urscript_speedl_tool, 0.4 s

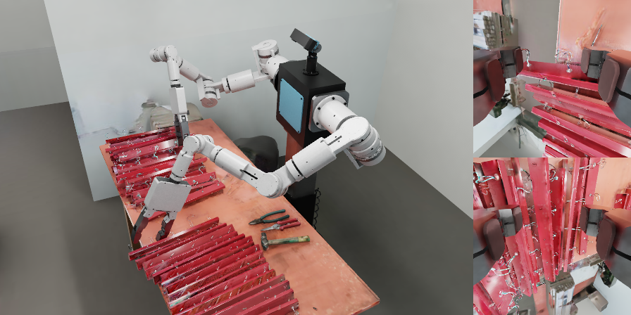R -257 1122 1746, 12 90 -41, 33 -43 -84, 100. L -362 1247 1232, -43 86 -26, 76 51 41, 101. Camera 1298, 0 56 83, 100 0 0

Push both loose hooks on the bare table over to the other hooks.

speedl(in_tool([0.000, 0.000, 0.000, 0.00, 0.00, 0.00]), a=5) # right
rq_move(0) # right
speedl(in_tool([-0.001, 0.000, 0.007, 0.00, 0.00, 0.00]), a=5) # left
rq_move(3) # left
